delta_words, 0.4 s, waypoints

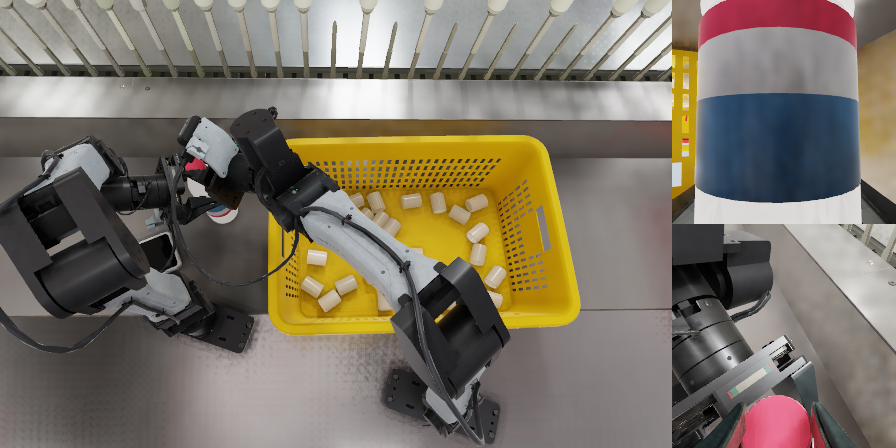R -205 618 301, -85 43 30, 33 -1 94, 32. L -200 713 305, 82 49 30, -35 1 94, 60. Camera 830, 3 95 32, 100 -3 0

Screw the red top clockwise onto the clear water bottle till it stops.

R right 5 down 14 away 2 tipnear 2 cw 25 tipright 2 close 7 L left 1 down 4 near 2 tipnear 1 cw 1 tipleft 2 close 11
